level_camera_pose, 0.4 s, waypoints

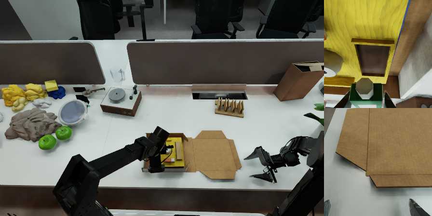R 403 791 313, -84 55 1, 1 1 100, 79. L -42 740 393, 3 87 49, -100 5 -4, 30. Camera 819, -1 75 66, 100 2 0
R601698328416555501501501600079 L490685348503587549400505496030

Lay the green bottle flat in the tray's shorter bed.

R601698328416554501501501600080 L489687348499587550400500498001
